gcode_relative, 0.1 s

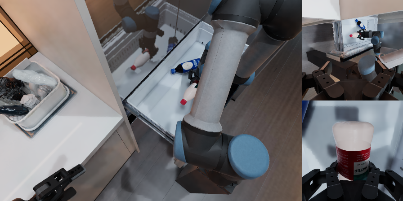R 298 -602 85, 0 18 -98, -100 0 0, 50. L 301 74 580, -4 -76 -65, -3 -65 76, 85. Camera 146 -20 1057, 28 -33 -90, -78 -62 -2

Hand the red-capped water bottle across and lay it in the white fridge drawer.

T1 G91 G1 X-0.2 Y0.1 Z-3.2 A0.0 B0.0 C0.0 S10.2
T2 G91 G1 X0.0 Y0.0 Z0.0 A0.0 B0.0 C0.0 S84.9
